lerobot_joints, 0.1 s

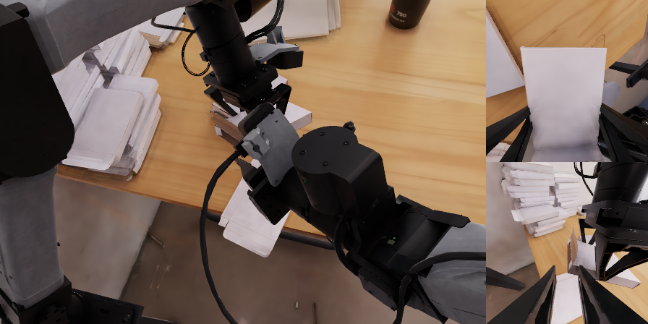R joints 57 93 44 24 2 -5, 256 72 140, 52 74 -42, 84 -54 8, 34. L joints -25 124 109 -81 24 10, 331 81 113, -25 -32 -91, -51 -76 41, 86. Camera 40 -10 558, 43 19 -88, 23 -97 -10
{"right_j1.pos": 56.6, "right_j2.pos": 92.9, "right_j3.pos": 44.1, "right_j4.pos": 23.9, "right_j5.pos": 1.7, "right_j6.pos": -4.5, "right_grip.pos": 34, "left_j1.pos": -25.3, "left_j2.pos": 123.7, "left_j3.pos": 109.2, "left_j4.pos": -81.1, "left_j5.pos": 23.5, "left_j6.pos": 10.4, "left_grip.pos": 88}

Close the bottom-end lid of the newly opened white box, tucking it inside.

{"right_j1.pos": 57.5, "right_j2.pos": 93.4, "right_j3.pos": 47.1, "right_j4.pos": 24.0, "right_j5.pos": 2.5, "right_j6.pos": -1.8, "right_grip.pos": 34, "left_j1.pos": -25.7, "left_j2.pos": 123.7, "left_j3.pos": 109.2, "left_j4.pos": -81.2, "left_j5.pos": 24.9, "left_j6.pos": 10.2, "left_grip.pos": 85}
